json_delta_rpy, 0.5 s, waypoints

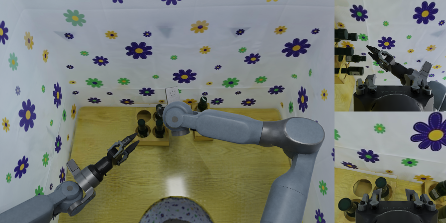R 585 13 201, 57 11 -81, 18 -98 0, 52. L 413 129 280, 69 -72 0, 0 0 100, 65. Camera 9 7 1182, 50 1 -87, 0 -100 -1

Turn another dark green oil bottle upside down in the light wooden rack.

{"right": {"position": {"x": 7.0, "y": 37.3, "z": -19.1}, "rotation": {"roll": -0.2, "pitch": 0.2, "yaw": -0.1}, "grip": 0.51}, "left": {"position": {"x": -0.2, "y": -0.1, "z": 0.0}, "grip": 0.64}}
